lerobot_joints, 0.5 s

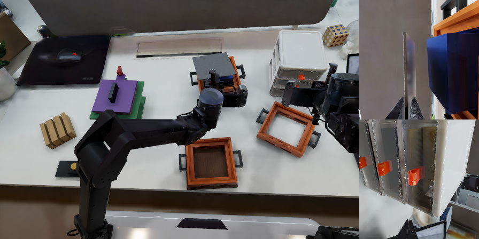R joints 1 80 48 2 7 -85, 424 -323 156, 84 -11 -53, 52 -7 85, 0. L joints -47 120 73 37 -37 84, 470 -34 147, 97 -17 -18, -19 1 -98, 2. Camera -11 -9 742, 48 12 -87, 6 -99 -11
{"right_j1.pos": 0.6, "right_j2.pos": 80.0, "right_j3.pos": 47.7, "right_j4.pos": 1.7, "right_j5.pos": 6.8, "right_j6.pos": -85.4, "right_grip.pos": 0, "left_j1.pos": -47.4, "left_j2.pos": 120.3, "left_j3.pos": 72.8, "left_j4.pos": 37.0, "left_j5.pos": -36.7, "left_j6.pos": 83.7, "left_grip.pos": 3}

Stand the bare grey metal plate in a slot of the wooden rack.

{"right_j1.pos": 0.6, "right_j2.pos": 80.0, "right_j3.pos": 47.7, "right_j4.pos": 1.7, "right_j5.pos": 6.8, "right_j6.pos": -85.4, "right_grip.pos": 0, "left_j1.pos": -39.2, "left_j2.pos": 92.5, "left_j3.pos": 68.4, "left_j4.pos": -1.0, "left_j5.pos": -37.7, "left_j6.pos": 58.7, "left_grip.pos": 0}
